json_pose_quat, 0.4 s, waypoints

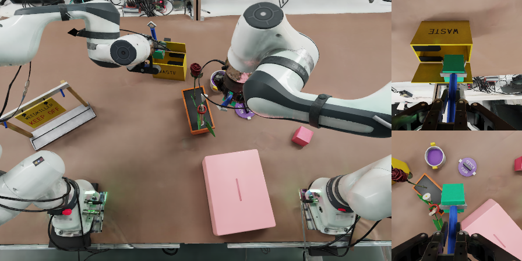R 276 -88 371, 5 5 -100, -53 -84 -7, 16. L 597 192 262, 70 -10 -71, 14 99 0, 15. Camera -77 22 1045, 34 0 -94, -1 -100 0
{"right": {"position": [0.276, -0.088, 0.371], "rotation": [0.029, -0.960, 0.277, -0.018], "gripper": 0.016}, "left": {"position": [0.597, 0.192, 0.262], "rotation": [0.381, 0.068, 0.922, -0.025], "gripper": 0.015}}

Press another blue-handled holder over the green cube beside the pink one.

{"right": {"position": [0.297, -0.075, 0.372], "rotation": [-0.003, -0.918, 0.396, -0.011], "gripper": 0.000}, "left": {"position": [0.598, 0.197, 0.253], "rotation": [0.375, 0.067, 0.924, -0.024], "gripper": 0.000}}
